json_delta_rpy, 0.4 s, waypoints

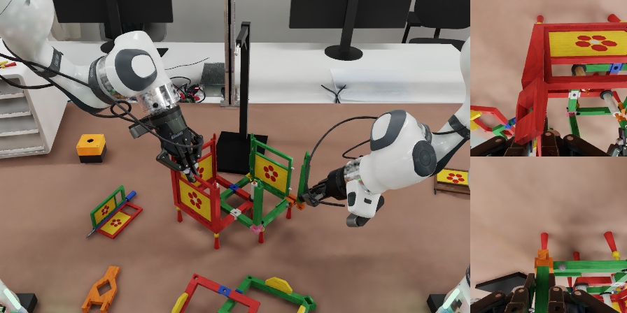R 299 -192 109, 48 52 -71, -73 68 0, 16. L 268 92 200, -34 -37 -87, 73 -68 0, 7. Camera -502 0 817, 81 -1 -59, 0 -100 1

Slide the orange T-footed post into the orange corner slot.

{"right": {"position": {"x": 3.8, "y": 4.8, "z": 1.0}, "grip": 0.00}, "left": {"grip": 0.00}}
